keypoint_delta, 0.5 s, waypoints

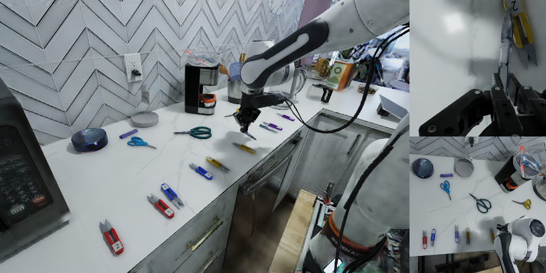R 192 419 734, 0 100 -1, -87 -1 -50, 14. Camera 478, 3 53 85, 100 -5 0

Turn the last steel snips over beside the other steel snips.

R502524505486500499517500503
